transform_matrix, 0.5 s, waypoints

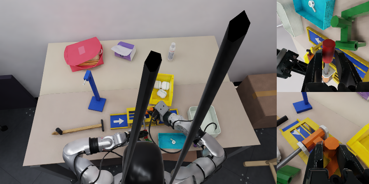R 350 -64 114, 59 64 -50, 73 -68 0, 18. L 231 -31 96, 28 -67 -68, -3 70 -71, 18. Camera -49 21 1004, 49 -3 -87, -5 -100 1
right matrix: 0.343 0.734 0.586 0.350 0.366 -0.679 0.636 -0.064 0.865 -0.004 -0.502 0.114; gripper: 0.018
left matrix: -0.958 -0.033 0.284 0.231 -0.224 0.703 -0.675 -0.031 -0.178 -0.710 -0.681 0.096; gripper: 0.018

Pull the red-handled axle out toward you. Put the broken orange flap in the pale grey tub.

right matrix: 0.343 0.735 0.585 0.350 0.367 -0.678 0.637 -0.064 0.865 -0.003 -0.502 0.114; gripper: 0.006
left matrix: -0.957 -0.031 0.289 0.214 -0.225 0.706 -0.672 -0.032 -0.183 -0.708 -0.682 0.095; gripper: 0.005
